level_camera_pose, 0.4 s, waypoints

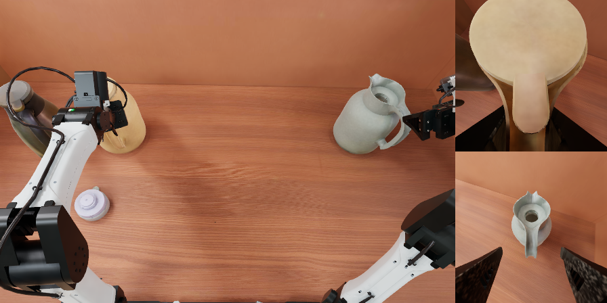R 495 569 437, -27 68 68, 93 0 37, 93. L -307 643 470, -24 76 60, 94 1 35, 29. Camera 840, 2 87 50, 100 -2 0
R624642359473568568593500537093 L423661368476576560594501535029

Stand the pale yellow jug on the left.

R624642359473568568593500537094 L425661366479578558594500534070
